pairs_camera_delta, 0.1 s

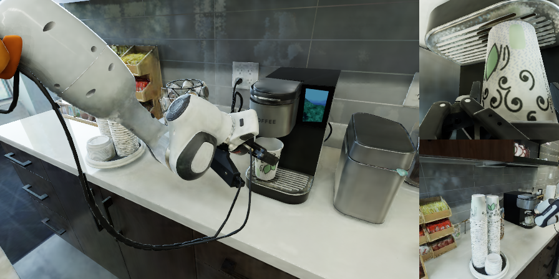R 172 48 667, 70 34 63, -50 -40 77, 81. Camera 478, -3 -88 -47

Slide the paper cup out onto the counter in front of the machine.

position x=-1 y=-8 z=-5 rotation rx=+0.1 ry=+0.1 rz=+0.0 grip=-1
